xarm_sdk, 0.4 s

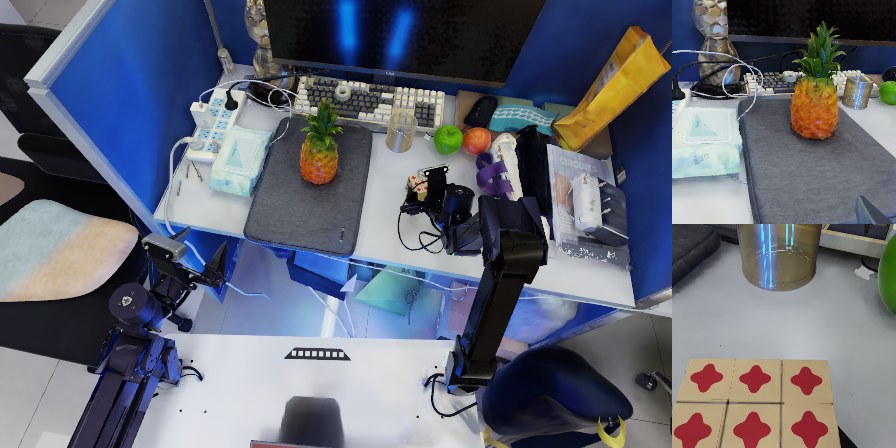R 473 -259 31, 86 26 -43, 29 -96 0, 57. L 233 224 183, 92 -38 -3, -38 -92 9, 88. Camera -104 -40 893, 47 0 -88, 3 -100 1
right.set_servo_cartesian([472.6, -259.2, 30.7, -179.9, -64.3, 16.8])
right.set_gripper_position(554)
left.set_servo_cartesian([232.5, 224.4, 183.1, 111.0, -84.4, 46.7])
left.set_gripper_position(850)

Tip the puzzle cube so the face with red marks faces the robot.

right.set_servo_cartesian([471.7, -259.6, 36.4, -183.2, -61.0, 19.8])
right.set_gripper_position(162)
